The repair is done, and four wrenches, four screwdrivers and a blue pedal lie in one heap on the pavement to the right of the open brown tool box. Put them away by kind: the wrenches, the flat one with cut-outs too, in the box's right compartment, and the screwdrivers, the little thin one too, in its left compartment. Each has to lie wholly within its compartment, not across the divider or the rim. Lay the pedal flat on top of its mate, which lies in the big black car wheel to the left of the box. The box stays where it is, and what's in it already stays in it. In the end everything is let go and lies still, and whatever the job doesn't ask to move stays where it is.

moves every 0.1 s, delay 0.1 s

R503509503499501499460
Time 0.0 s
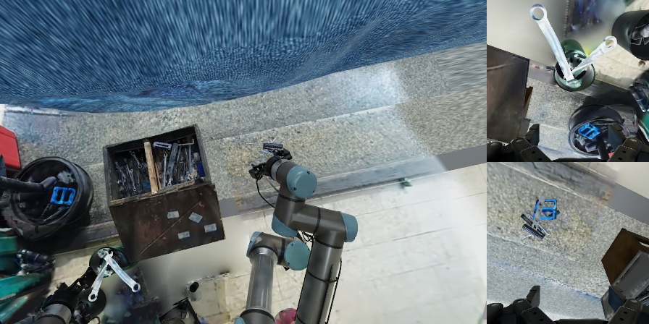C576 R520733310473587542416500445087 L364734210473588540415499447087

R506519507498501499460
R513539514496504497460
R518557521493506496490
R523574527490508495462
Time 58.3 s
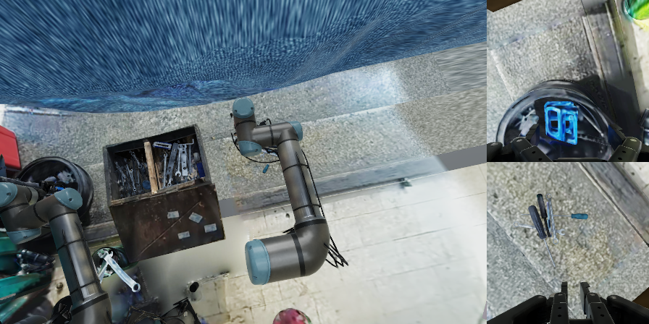C576 R505783347500600500458500409020 L302773274480598502489500401087

R558590525500471500500
R548575520500478500500
R539561516500483500500
R528544512500489500500
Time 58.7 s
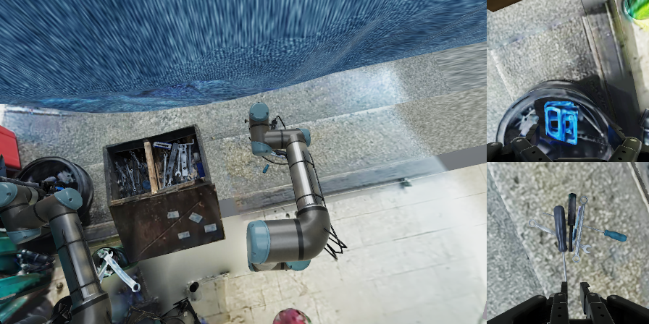C576 R518805354500600500481500402020 L302773274480598502489500401087

R520531508500493500500
R512520505500496500500
R507512503
R503506501
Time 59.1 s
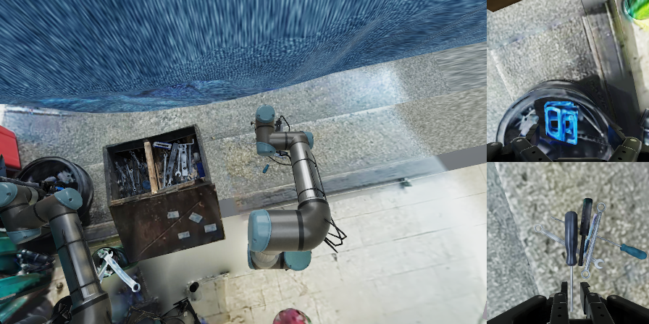C576 R524813356500600500489500401020 L302773274480598502489500401087

R501503500
R500502500
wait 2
R500511500
R500520500
R500536500
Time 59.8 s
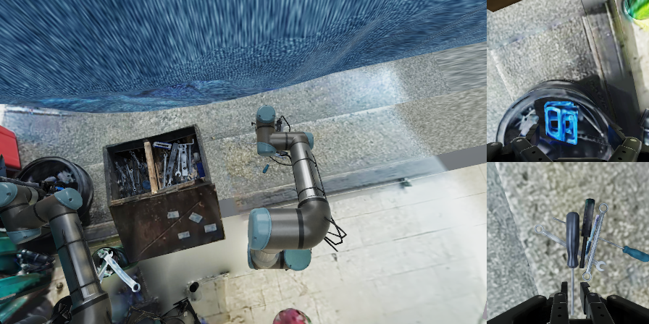C576 R525815356500600500489500401020 L302773274480598502489500401087

R500549500
R500551500
R500549500
R500539500
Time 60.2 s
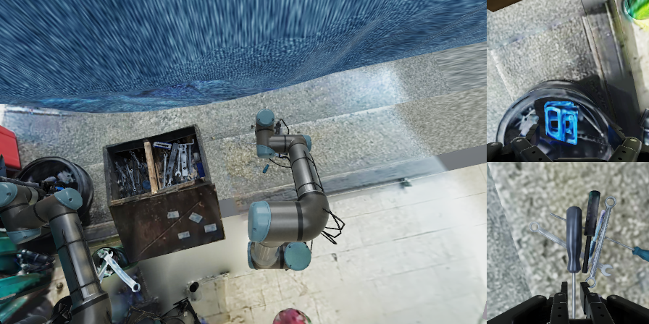C576 R525826357500600500489500401020 L302773274480598502489500401087

R500530500
R500521500
R500515500
R500510500
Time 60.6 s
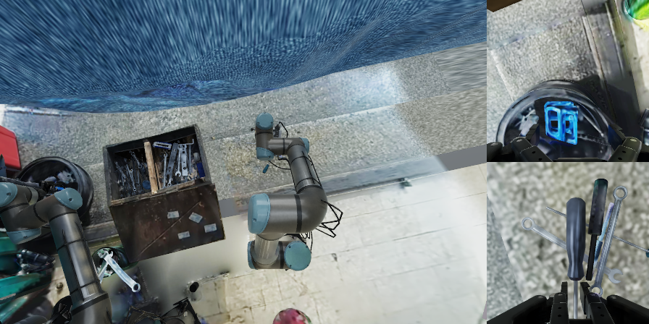C576 R525833357500600500489500401020 L302773274480598502489500401087

R500506500
R500503500500500500480
R500502500500500500480
R500501500500500500480
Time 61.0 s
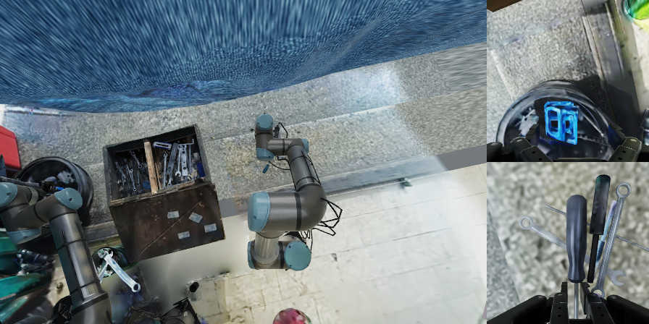C576 R525835357500600500489500401020 L302773274480598502489500401087

hold
R500500499500500500491
R500500499500500500493
R500493499500500500493
